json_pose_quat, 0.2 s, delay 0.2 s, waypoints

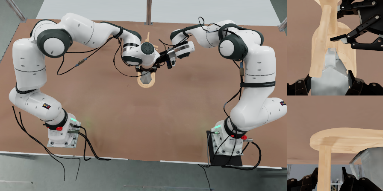R 477 5 67, -17 90 -41, -98 -18 0, 49. L 375 8 95, 24 0 -97, 0 -100 0, 68. Camera -296 -1 1087, 44 2 -90, 5 -100 0
{"right": {"position": [0.477, 0.005, 0.067], "rotation": [0.348, -0.647, 0.536, 0.417], "gripper": 0.049}, "left": {"position": [0.375, 0.008, 0.095], "rotation": [0.001, -0.992, -0.001, -0.122], "gripper": 0.068}}

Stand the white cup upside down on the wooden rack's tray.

{"right": {"position": [0.484, 0.018, 0.066], "rotation": [0.354, -0.635, 0.548, 0.414]}, "left": {"position": [0.374, 0.006, 0.090], "rotation": [0.000, -0.993, -0.002, -0.115], "gripper": 0.088}}
